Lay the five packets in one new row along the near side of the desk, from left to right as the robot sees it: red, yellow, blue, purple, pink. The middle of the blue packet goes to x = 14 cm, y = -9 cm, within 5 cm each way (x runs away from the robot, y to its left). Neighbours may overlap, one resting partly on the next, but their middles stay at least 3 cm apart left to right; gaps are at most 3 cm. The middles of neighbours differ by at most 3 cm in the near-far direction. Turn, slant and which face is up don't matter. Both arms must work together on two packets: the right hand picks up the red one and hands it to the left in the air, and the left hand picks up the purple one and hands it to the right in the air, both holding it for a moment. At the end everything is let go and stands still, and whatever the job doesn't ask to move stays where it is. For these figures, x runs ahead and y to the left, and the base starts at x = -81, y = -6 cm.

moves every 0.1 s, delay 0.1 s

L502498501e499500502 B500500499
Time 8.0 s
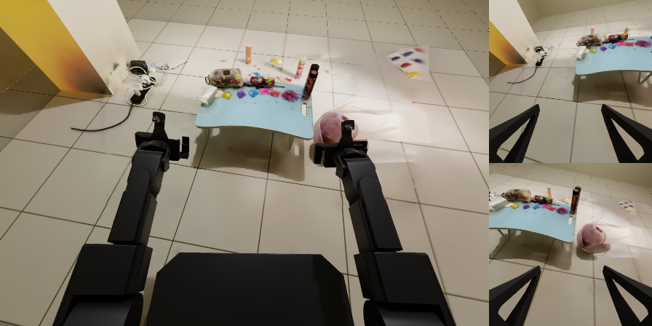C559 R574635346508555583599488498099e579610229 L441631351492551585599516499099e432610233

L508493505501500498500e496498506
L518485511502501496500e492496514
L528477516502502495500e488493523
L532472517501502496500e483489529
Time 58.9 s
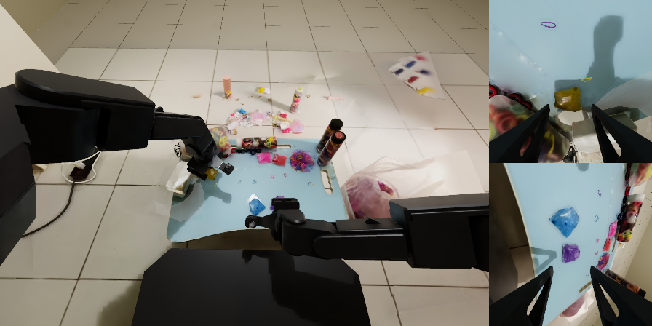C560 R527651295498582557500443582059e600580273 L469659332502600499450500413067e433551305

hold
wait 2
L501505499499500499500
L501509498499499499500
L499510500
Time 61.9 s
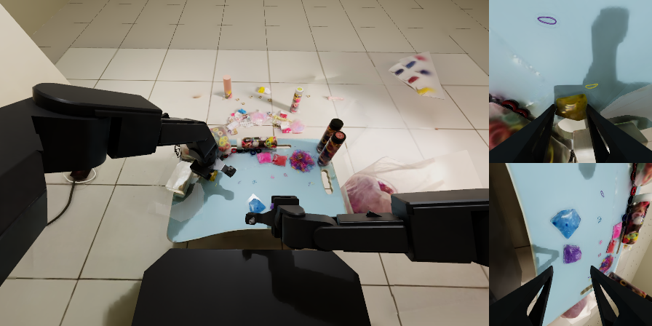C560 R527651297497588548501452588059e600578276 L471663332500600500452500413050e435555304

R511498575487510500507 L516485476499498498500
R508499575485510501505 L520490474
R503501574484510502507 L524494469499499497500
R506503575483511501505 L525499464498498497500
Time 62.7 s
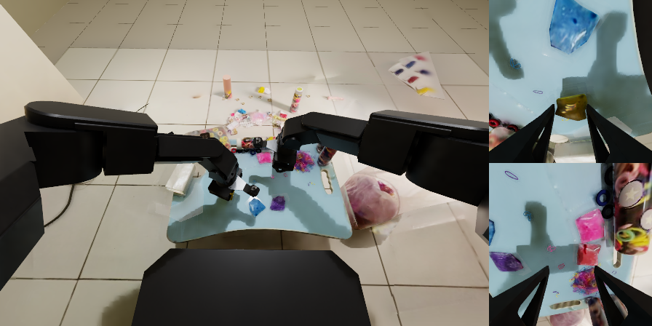C560 R532654340495600505519496598071e583562296 L487659312500600500458501409050e431560300

R504517520497505498500 L525505471499499497500
R507508510499503496500 L525510473498501496500
R504504502 L516512483
R503504502 L509511491
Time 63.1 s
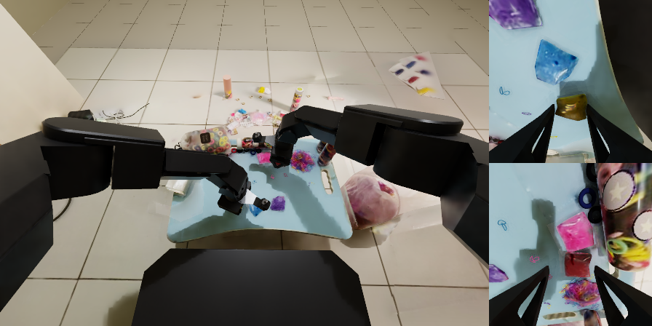C560 R532659346495600501524501597071e572563300 L494661303502600499460500408050e432565298

R502503501 L504507498501500500515
R501503501 L499504500500500501515
R498502500 L498501500500500500510
R497501500
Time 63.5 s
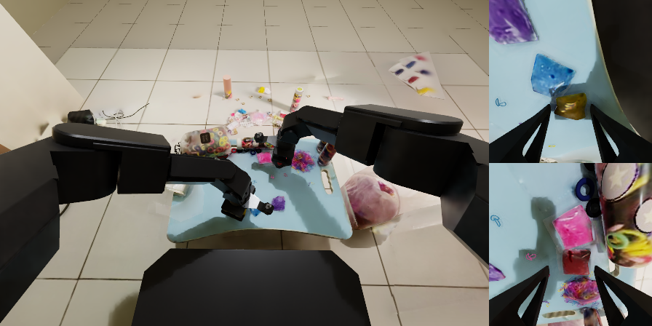C560 R534659346496600500525501597071e572563300 L497664301503600499459500409063e434568297

R497501500 L500494500
R498501500 L500489500
L500481500
L500476500
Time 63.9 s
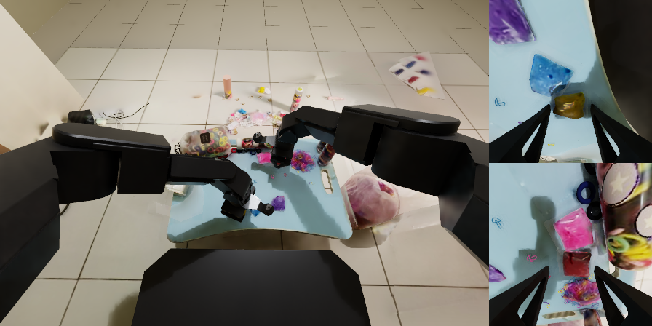C560 R533660346496600500524501597071e571563300 L497663299502600499459499409064e434567298

L497477505
L494482507
L495490504
L496494503
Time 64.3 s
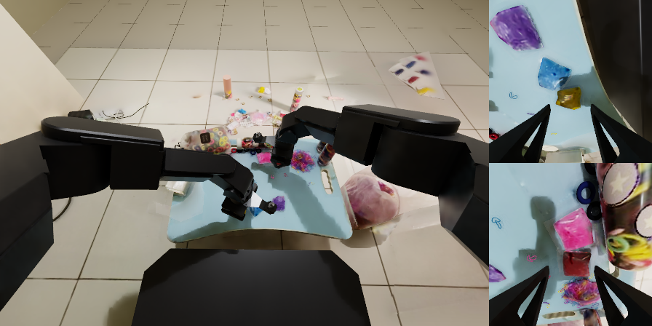C560 R533660346497600500524501597071e571563300 L497656299503600499458500409064e432565298

L495496504
L495496505
L495496505
L495496505
L496497504
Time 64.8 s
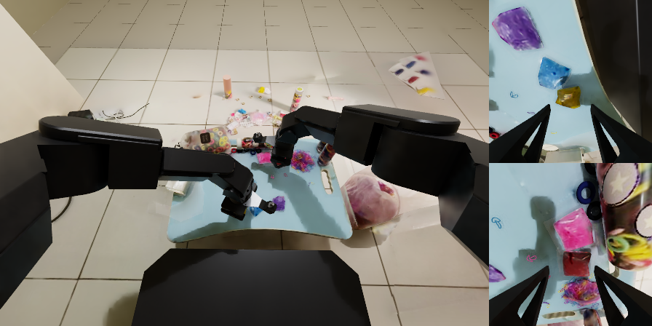C560 R533660346497600500524501597071e571563300 L497656299503600499458500409064e432565299

L498499501
hold
hold
hold
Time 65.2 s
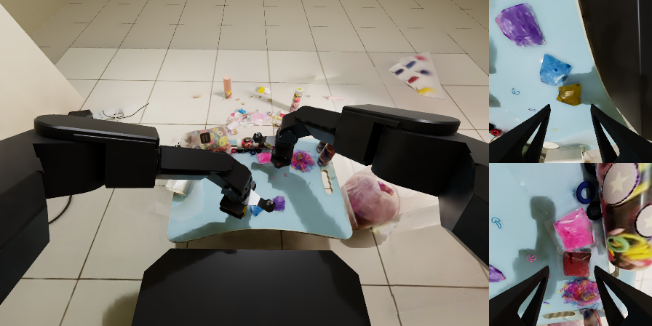C560 R533660346497600500524501597071e571563300 L496655300503600499459500409064e431564299

hold
R505502501501498500500
R510503501501496500500
R510505500
R508507502
R506509501
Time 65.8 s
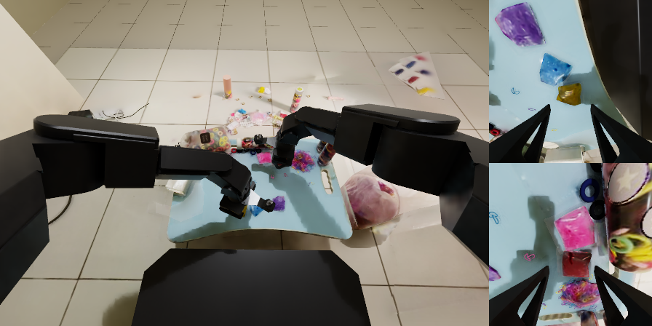C560 R534661346496600501520500598071e570562300 L496655300503600499459500409064e430564299

R502510500
R496508497
R496508496
R498509496
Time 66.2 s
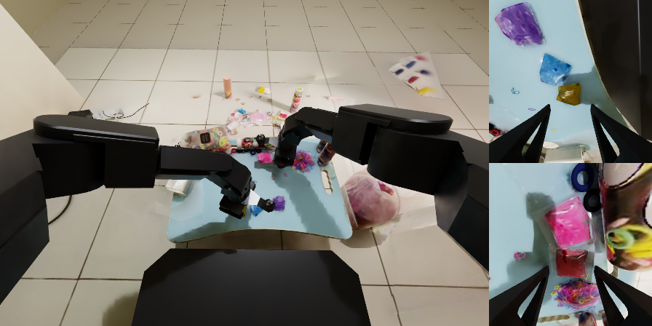C560 R536662348497600502521499598071e568563300 L496655300503600499459500409064e430564299

R500509496
R499509495
R498508494498500501495
R498507494498500500495
